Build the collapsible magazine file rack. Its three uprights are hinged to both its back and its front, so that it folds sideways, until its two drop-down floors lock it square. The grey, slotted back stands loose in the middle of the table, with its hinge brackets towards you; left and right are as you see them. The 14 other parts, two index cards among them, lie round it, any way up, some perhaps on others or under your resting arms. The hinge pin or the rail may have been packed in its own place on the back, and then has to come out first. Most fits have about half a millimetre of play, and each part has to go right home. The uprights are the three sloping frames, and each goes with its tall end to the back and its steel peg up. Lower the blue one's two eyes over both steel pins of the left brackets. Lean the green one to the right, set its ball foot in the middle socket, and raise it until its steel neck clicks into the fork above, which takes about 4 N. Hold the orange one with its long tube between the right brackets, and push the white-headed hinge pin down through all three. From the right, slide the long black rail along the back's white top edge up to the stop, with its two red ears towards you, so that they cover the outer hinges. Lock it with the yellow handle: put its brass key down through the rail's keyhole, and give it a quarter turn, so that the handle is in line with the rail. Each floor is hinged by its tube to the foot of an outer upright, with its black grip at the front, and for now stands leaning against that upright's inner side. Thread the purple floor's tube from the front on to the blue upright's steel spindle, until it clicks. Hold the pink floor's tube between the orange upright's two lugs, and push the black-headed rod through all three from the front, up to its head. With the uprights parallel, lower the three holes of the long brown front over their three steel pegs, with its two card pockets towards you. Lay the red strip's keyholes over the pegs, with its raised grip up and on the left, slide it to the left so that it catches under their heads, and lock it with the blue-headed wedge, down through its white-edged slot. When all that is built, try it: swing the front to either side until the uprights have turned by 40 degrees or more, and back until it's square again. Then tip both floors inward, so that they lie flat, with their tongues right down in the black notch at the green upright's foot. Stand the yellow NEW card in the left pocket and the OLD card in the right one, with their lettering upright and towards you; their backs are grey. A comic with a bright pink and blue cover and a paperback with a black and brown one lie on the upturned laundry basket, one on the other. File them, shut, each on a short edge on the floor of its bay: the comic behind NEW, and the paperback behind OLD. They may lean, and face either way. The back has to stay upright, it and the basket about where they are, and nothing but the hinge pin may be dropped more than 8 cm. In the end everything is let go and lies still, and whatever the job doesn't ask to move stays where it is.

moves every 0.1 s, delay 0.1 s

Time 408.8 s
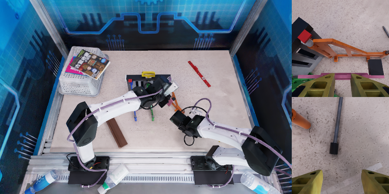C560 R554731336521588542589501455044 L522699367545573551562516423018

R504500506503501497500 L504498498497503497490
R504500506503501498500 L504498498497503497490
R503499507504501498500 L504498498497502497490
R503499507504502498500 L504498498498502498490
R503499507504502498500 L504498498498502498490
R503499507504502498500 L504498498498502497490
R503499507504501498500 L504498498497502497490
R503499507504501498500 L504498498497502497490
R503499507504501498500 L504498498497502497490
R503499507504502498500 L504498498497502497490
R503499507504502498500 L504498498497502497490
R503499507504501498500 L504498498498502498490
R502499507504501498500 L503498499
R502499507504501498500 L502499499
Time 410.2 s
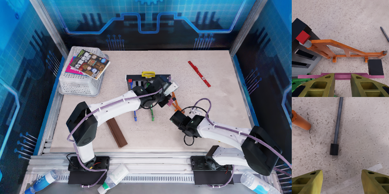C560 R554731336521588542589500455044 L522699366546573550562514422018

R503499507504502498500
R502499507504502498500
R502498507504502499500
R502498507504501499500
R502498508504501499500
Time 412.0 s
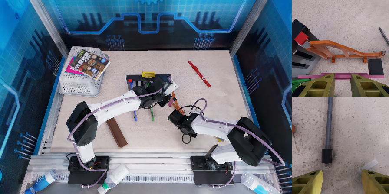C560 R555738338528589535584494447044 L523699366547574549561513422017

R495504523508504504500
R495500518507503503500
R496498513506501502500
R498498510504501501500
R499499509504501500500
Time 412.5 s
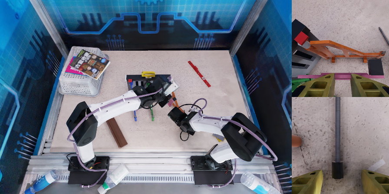C560 R554739342526589538583500444044 L523699366547574549561513422018

R499499508504501500500
R499499508503501500500
R500499508503501500500
R500499507503501499500
R500499507503501499500
R500499507503501499500
R500499507503501500500
R500499507503501500500
R500498507503501500500
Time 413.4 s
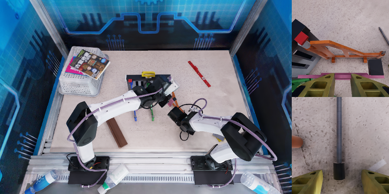C560 R554739342526589538583500443044 L523699366547574549561513422018

R500498507503501499500
R500498506503501499500
R500498506503501499500
R500498507503501500500
R500498507503500499500
R500498507503500499500
R500498506503501499500
R500498506503500499500
R500498506503501499500
R500498506503501499500
R500498507503501499500
R500497507503500499460
R500497507503500500460
R500497507503501500477
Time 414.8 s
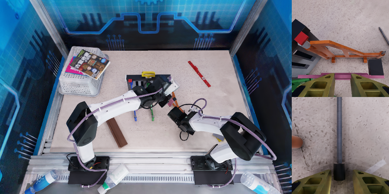C560 R554740342526589538583500444012 L523699366547574549561513422018

R500497507503501500489
R500497507503501500489
R500497507503501500489
R500497507503501500490
R499497506503500500490
R501486503502500498490
R504474500500499497490
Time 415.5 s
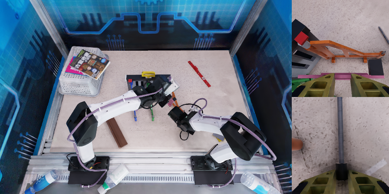C560 R554739342526589538582500443012 L523699366547574549561513422018

R505462499500497495490
R506455497500493494490
R506459488502481491490
R506465478503468489490
R499473470503456491490
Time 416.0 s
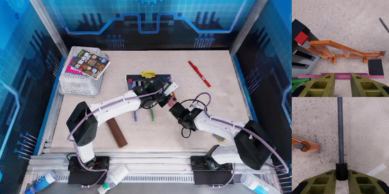C560 R553723341519585549591503459012 L523699366547574549561513422018

R495483465502449493490
R490491465499444495490
R484496466496439498490
R482501469493440502490
R481505471492441506490
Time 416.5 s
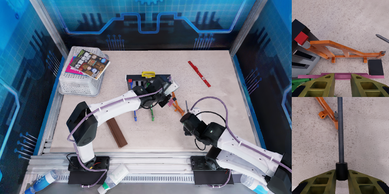C560 R551717332489583555599503515012 L523699366547574549561513422018

R487513477489450506490
R488517480488455508490
R491520484490462509490
R495520487492466512490
R501521491496473513490
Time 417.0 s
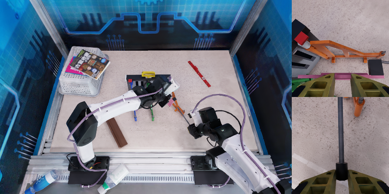C560 R556724330469588536587511548012 L523699366547574549561513422018

R505521496499478514490
R506522499500485514490
R506521504501489514490
R496515511504492511490
R488509517506493509490
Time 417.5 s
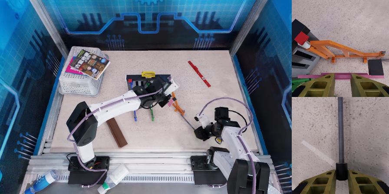C560 R566736329460589521583525550012 L523699366547574549561513422018

R484501515507493508490
R485496512507495508490
R486494507505496508490
R486494505505496508490
R486494503504496508490
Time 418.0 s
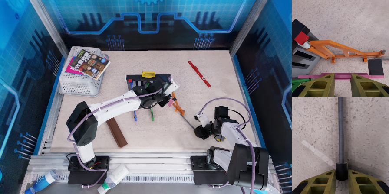C560 R565737332460589523582523553012 L523699366547574549561513422018

R486494503504496508490
R486494502503496508490
R486495501503496507490
R486495501503496507490
R486495501503496507490
R487495501503497508490
